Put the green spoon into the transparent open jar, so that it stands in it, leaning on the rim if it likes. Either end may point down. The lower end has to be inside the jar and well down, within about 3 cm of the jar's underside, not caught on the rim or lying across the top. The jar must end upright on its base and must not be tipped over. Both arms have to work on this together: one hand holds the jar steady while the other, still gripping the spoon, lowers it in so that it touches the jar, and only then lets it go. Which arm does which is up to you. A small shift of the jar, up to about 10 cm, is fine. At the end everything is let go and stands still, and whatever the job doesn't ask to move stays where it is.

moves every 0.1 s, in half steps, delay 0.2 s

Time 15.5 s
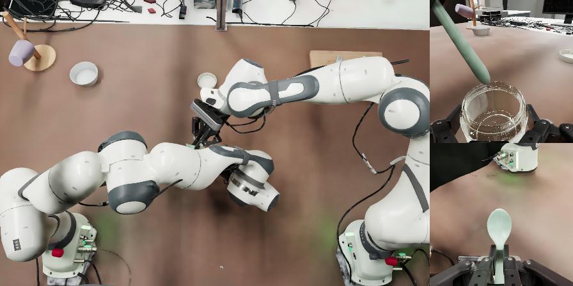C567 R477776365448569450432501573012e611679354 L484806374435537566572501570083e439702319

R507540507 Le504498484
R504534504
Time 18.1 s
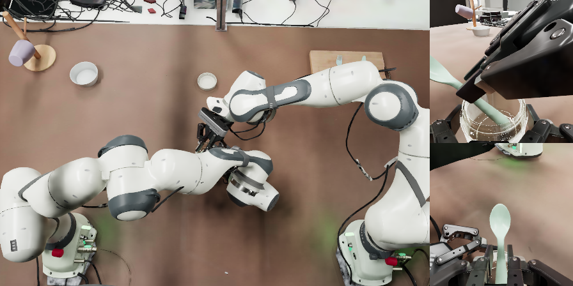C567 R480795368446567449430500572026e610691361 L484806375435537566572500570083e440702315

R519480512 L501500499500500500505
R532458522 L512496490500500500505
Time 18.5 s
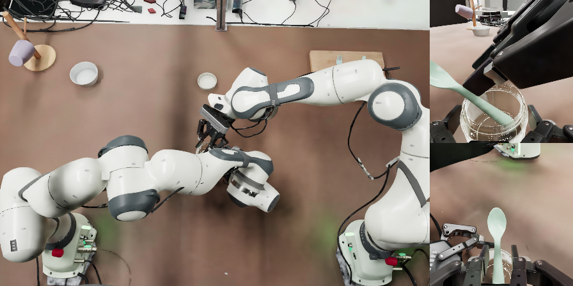C567 R482792371446567449431499572033e612689361 L484806374435537566572500570087e440702315

R519464509 L522490474
R517456511 L527490474e509514473
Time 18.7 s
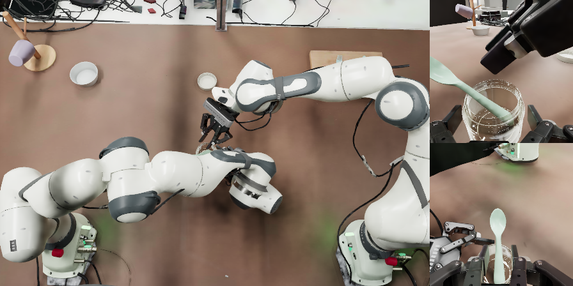C567 R486786374446567449431499572033e615686360 L487805372435537567572500570087e440703314

R519456512 L525486477e508512474
R522450509 L525478474
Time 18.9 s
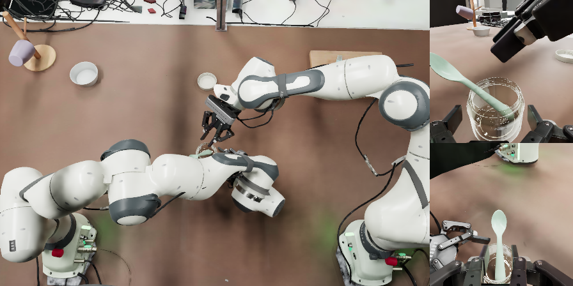C567 R487783375446567449431499572033e617684359 L489804370435537566572500570087e441703312

R513454504 L522480477
R511456505 L521484484
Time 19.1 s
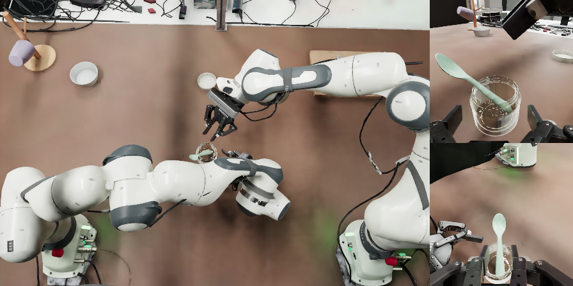C567 R489777377446567449431499572033e619681357 L492802366436537567572500569087e442705309

R510478501 L519476480
R503506494 L515476481
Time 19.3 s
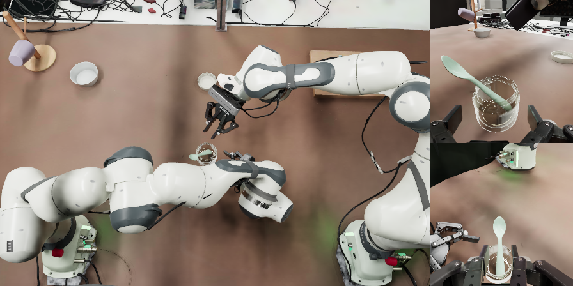C567 R490772378446567449431499572033e620679356 L494799365435537567572500570087e442705308

R501510496 L516472482
L508484491
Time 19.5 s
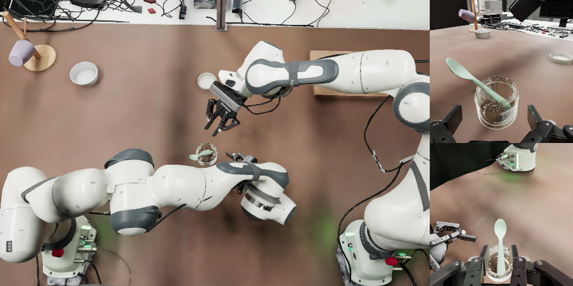C567 R491770378446567449431500572033e621678355 L496797363435537567572500570087e442705307

L504490496
R500502497 L503490497
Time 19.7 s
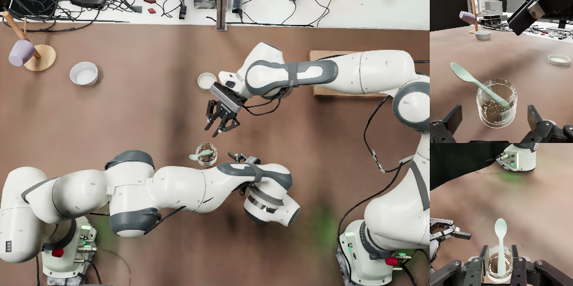C567 R490771378446567449431500572033e621678355 L497794361435537567572500570087e442705306

L505484494
L504484493
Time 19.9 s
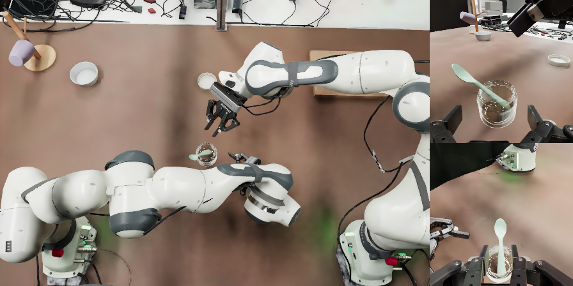C567 R490771378446567449431499572033e621678355 L498793361435537567572500570087e442705306

L504488493
L504488496
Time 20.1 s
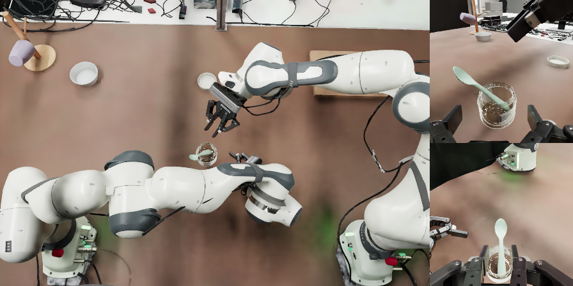C567 R490771378446567449430500572033e620678355 L498791360435537567572500570087e442705305

L504488496
L503490497
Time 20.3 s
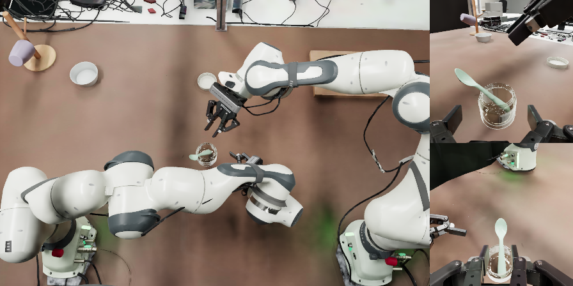C567 R490771378446567449430500572033e620678355 L499790360435537567572500570087e442704305

hold
hold
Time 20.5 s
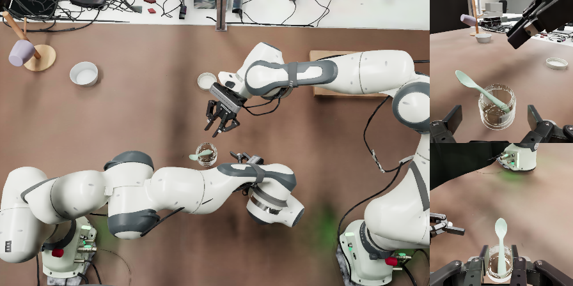C567 R490771378447567449430500572033e620678355 L499789359435537567572500570087e442704305

hold
hold
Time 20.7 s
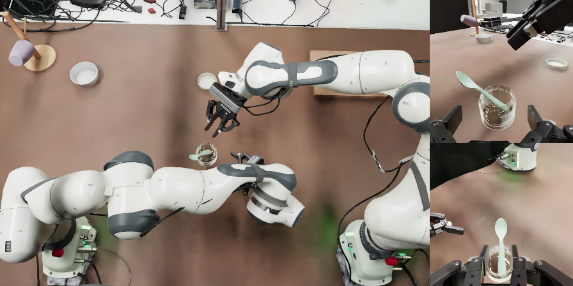C567 R490771378447567449430500572033e620678355 L499789359435537567572500570087e442704305

hold
hold
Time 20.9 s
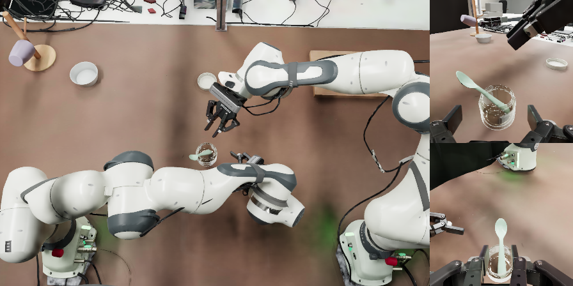C567 R490771378447567449430500572033e620678355 L499789359435537566572500570087e442704305

hold
hold
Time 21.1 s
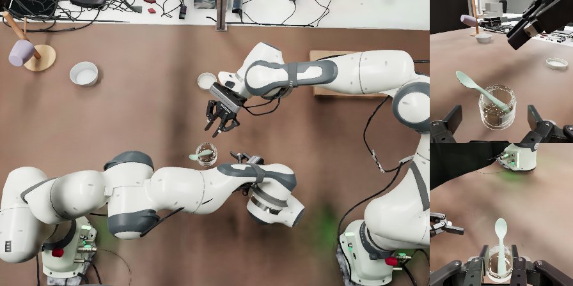C567 R490771378447567449430500572033e620678355 L499789359435537566572500570087e442704305

hold
hold
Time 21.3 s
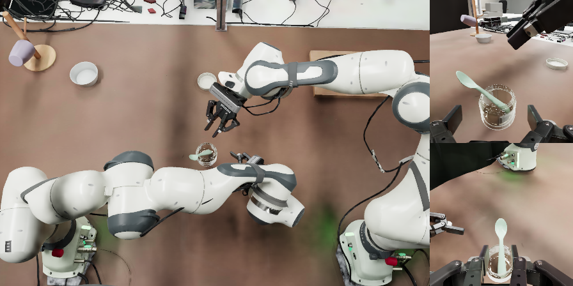C567 R490771378447567449430500572033e620678355 L499789359435537566572500570087e442704305

hold
hold
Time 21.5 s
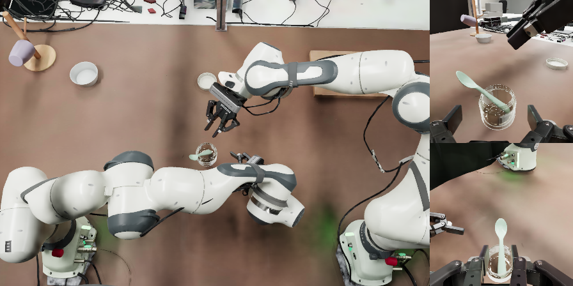C567 R490771378447567449430500572033e620678355 L499789359435537566572500570087e442704305

hold
hold
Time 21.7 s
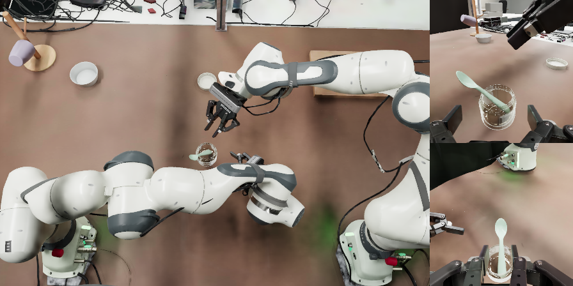C567 R490771378447567449430500572033e620678355 L499789359435537566572500570087e442704305

done
